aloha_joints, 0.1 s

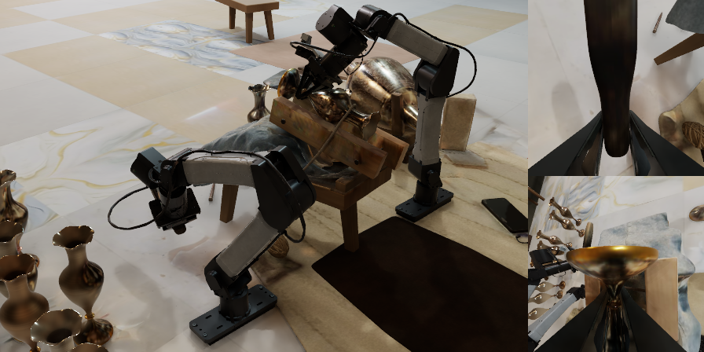R joints 68 93 121 -77 15 56, 183 -16 383, 48 49 -73, 23 -87 -43, 16. L joints 16 55 41 -51 24 25, 228 343 137, 49 -29 -82, -29 -94 16, 33. Camera -745 899 851, 67 -57 -47, -65 -76 0
[0.273, 0.952, 0.714, -0.886, 0.418, 0.431, 0.34, 1.186, 1.625, 2.108, -1.342, 0.263, 0.976, 0.16]

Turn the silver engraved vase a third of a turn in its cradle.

[0.226, 0.895, 0.788, -0.785, 0.445, 0.329, 0.00, 1.137, 1.490, 1.911, -1.156, 0.137, 0.984, 0.00]
